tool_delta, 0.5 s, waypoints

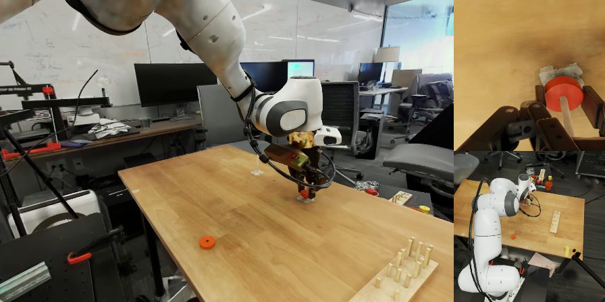R 230 341 620, 12 98 13, -48 -5 88, 35. Camera 367, -1 30 95, 100 5 0

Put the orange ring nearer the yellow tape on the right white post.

R502500506498499501465
